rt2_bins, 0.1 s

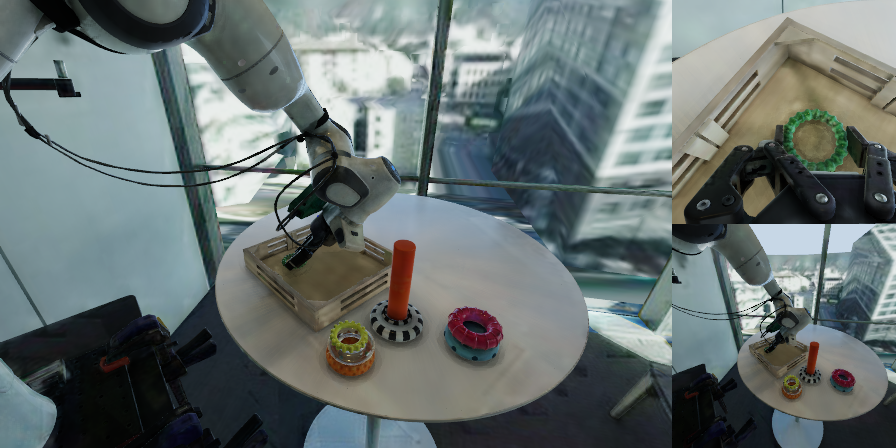R 545 154 31, -39 55 -74, 82 58 0, 62. Camera 207 -444 489, 55 69 -47, 78 -62 0

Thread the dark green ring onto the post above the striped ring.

0 131 114 143 128 128 115 154
